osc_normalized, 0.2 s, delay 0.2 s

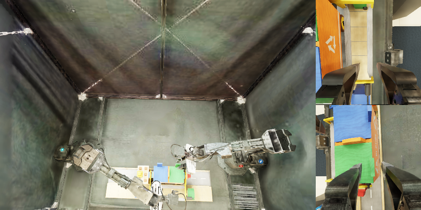R -72 -100 187, -21 56 -80, 97 -1 -26, 32. L -237 -4 134, -1 -27 -96, -100 1 1, 33. Camera -224 7 1240, 44 1 -90, 3 -100 0

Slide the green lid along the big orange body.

[-0.001, -0.001, 0.004, 0.011, 0.001, 0.004, 1.00, -0.002, 0.003, -0.004, 0.000, 0.000, 0.000, -0.23]
